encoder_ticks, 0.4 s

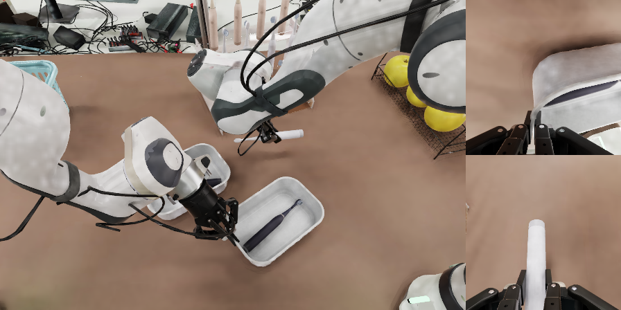R joints 37 37 10 -99 -35 106 148, 465 -210 82, 8 -58 -81, -99 -13 0, 24. L joints -72 31 5 -119 -86 142 -23, 157 -76 63, -40 -54 -73, 56 -78 27, 7. Camera -111 -69 769, 59 -1 -80, -2 -100 0
2471,2465,2164,925,1649,3257,3735,24,1223,2402,2103,690,1074,3667,1786,7

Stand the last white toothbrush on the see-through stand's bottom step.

2456,2436,2183,894,1617,3283,3588,0,1220,2404,2103,690,1073,3675,1780,39
